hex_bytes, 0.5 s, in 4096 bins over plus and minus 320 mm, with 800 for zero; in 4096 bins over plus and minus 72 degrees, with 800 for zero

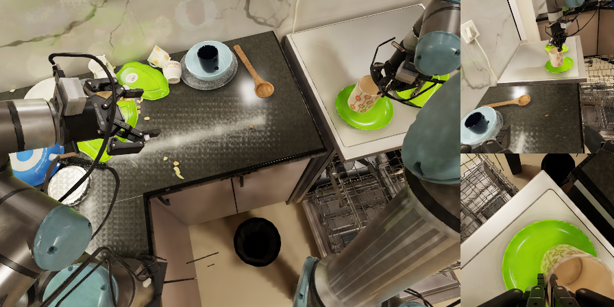R 417 659 491, -3 100 1, -88 -3 48, 8. L -188 434 293, 66 59 46, 41 24 -88, 88. Camera 771, -6 91 41, 100 6 0

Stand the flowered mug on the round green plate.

8068077FD7FF7FB7F7FFE800800800800800800002
